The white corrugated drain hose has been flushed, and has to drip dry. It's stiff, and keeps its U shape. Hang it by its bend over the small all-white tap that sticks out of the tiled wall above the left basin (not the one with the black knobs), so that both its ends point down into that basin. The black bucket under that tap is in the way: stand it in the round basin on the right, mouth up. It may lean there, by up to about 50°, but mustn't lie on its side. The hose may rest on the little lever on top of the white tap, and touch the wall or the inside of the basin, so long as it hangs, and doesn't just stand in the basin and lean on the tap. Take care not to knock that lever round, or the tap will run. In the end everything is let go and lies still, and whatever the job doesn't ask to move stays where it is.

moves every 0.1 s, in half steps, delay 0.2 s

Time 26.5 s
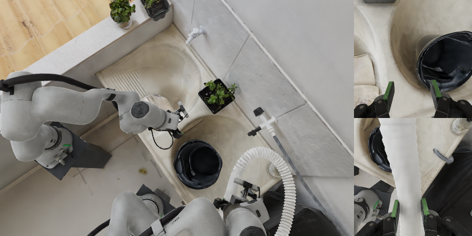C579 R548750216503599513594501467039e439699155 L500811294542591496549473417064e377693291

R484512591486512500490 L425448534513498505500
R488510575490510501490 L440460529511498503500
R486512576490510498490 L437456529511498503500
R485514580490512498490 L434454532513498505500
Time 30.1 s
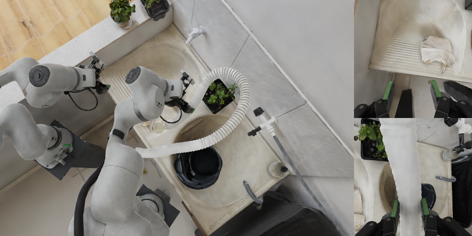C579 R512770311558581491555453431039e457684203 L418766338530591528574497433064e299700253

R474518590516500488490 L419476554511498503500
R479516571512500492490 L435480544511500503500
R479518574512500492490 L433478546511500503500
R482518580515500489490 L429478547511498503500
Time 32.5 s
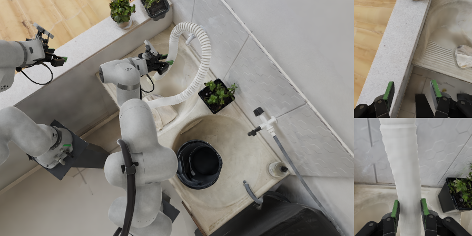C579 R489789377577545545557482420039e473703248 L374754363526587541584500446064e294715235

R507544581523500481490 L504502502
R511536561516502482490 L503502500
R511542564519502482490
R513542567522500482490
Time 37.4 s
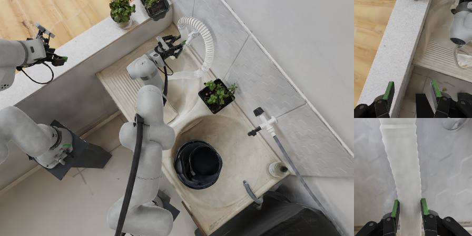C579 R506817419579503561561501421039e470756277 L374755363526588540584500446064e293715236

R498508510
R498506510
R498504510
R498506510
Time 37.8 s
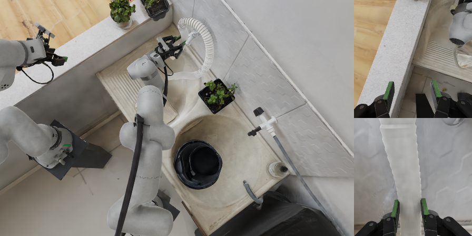C579 R506818419579503561561501421039e470757277 L374755363526588540584500446064e293715236

R498506507
R500504503
hold
hold
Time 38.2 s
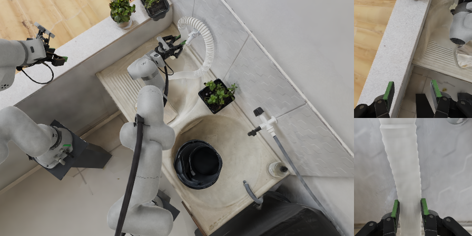C579 R506819420578504563563501422039e470757277 L374755363526588540584500446064e293715236

hold
hold
R500500500500500500533
R500500500500500500533
R500500500500500500533
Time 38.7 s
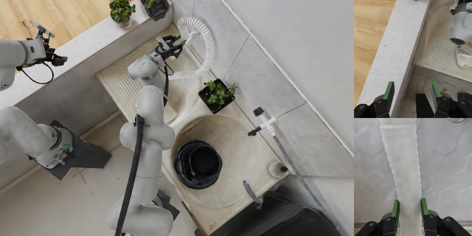C579 R506819420578504563563501422039e470757277 L374755363526588540584500446064e293715236

R501502499500500500525
R500504497500500500516
R500504497500500500507
R499504499
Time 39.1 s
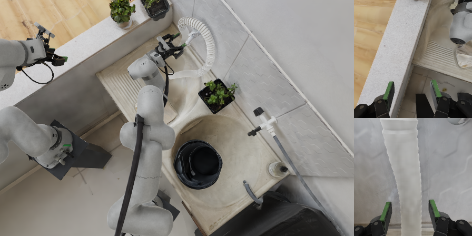C579 R506818421578503563563501422069e470757277 L374755363526588540584500446064e293715236

R499504499
hold
hold
hold
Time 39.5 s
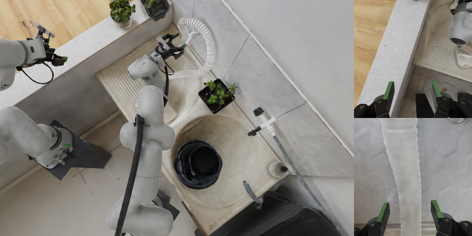C579 R506819421578503563563501422072e470758277 L374755363526588540584500446064e293715236

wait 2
R477498481
R453496462
R446494451
R438474440
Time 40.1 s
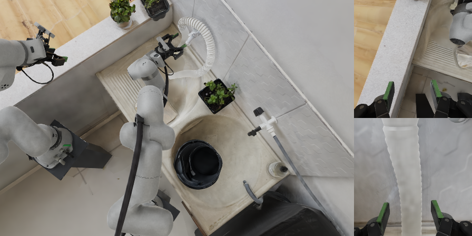C579 R504820420577504564564501423072e469756277 L374755363526588540584500446064e293715236

R439456431
R451452433
R452434428
R450420423
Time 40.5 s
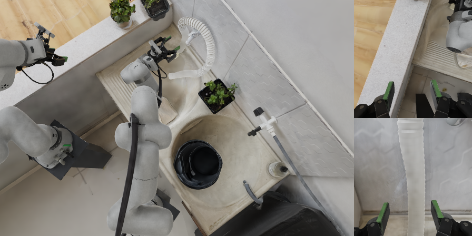C579 R494818415576502565565501424072e466749276 L374755363526588540584500446064e293715236

R446406419497504503500
R441396416
R459420429
R478450444
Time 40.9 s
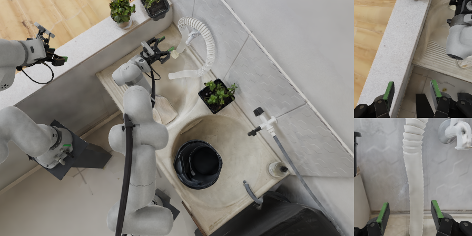C579 R486807409576502564564501423072e464738272 L374755363526588540584500446064e293715236

R496478457
R504494466497506500500
R505498470499506501500
R505496476499506501500
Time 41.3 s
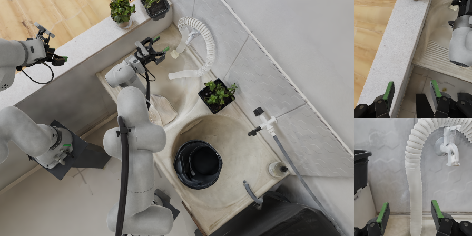C579 R482801405576503565565501424072e462730269 L374755363526588540584500446064e293715236

R502492482
R499490487
R499492493
hold
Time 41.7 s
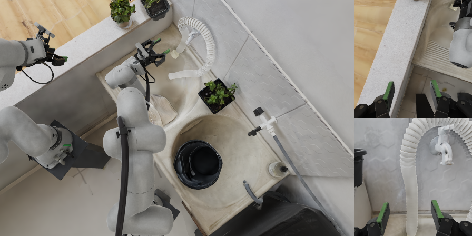C579 R483801402578503563563501422072e463728269 L374754363526588540584500446064e293715236

hold
R500504503
R500504503
R498504504
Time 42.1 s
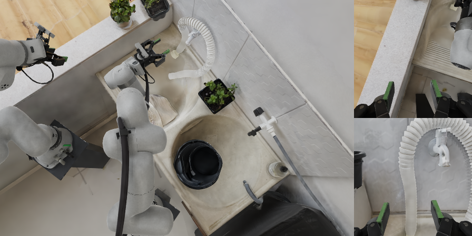C579 R483800401578504563563501422072e463727268 L374754363526588540584500446064e293715236

R498502504
R498502504
R498502504
R500502503
R500502503
R500502503
R500502503
R500502503
R500502503
R500502503
R498500504
R498500504
R498498504
hold
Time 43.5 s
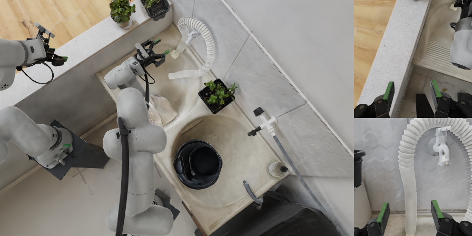C579 R483800401578504563563501422072e463727268 L374754363526588540584500446064e293715236

hold
hold
hold
hold
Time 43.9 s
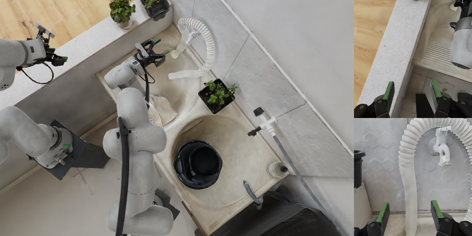C579 R483800402578504563563501422072e463728268 L374754363526588540584500446064e293715236

done
